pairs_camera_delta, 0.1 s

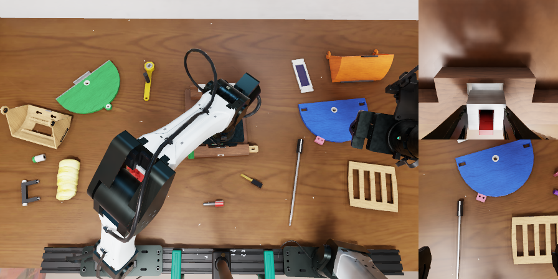R 333 -15 556, 8 -12 99, 99 16 -6, 91. L 33 6 763, 1 33 94, 100 -5 1, 26. Camera 786, 0 -32 -95

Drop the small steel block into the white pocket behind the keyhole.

R: position x=+0 y=+0 z=+0 | L: position x=-2 y=-1 z=+2 rotation rx=+0.2 ry=-0.7 rz=+0.2 grip=-12
